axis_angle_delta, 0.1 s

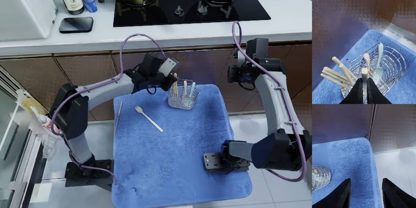R 298 -350 254, 58 -8 -81, -13 -99 0, 35. L 332 -96 211, 39 -72 -57, -82 -56 14, 4. Camera -186 10 840, 53 -2 -85, -6 -100 -1

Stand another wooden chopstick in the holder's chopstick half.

right position: 0.0 0.0 0.0; gripper: 3.5
left position: 0.1 -0.6 -1.0; rotation: -0.78 -0.62 0.11 4.7; gripper: 0.0
